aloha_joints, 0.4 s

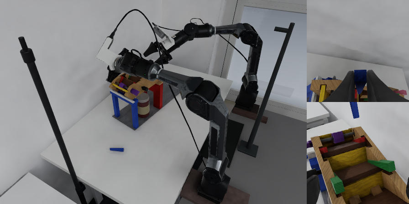R joints 25 100 -90 49 33 -62, 428 7 299, 55 70 -45, 81 -58 8, 88. L joints -2 101 -99 -44 42 3, 510 178 322, 74 -47 -49, -8 -78 62, 11. Camera -27 787 775, 38 -68 -63, -87 -49 0
[-0.041, 1.770, -1.726, -0.769, 0.735, 0.050, 0.12, 0.438, 1.751, -1.577, 0.861, 0.579, -1.084, 1.00]

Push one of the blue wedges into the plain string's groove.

[-0.066, 1.798, -1.733, -0.771, 0.734, 0.109, 0.00, 0.438, 1.751, -1.577, 0.861, 0.579, -1.084, 1.00]
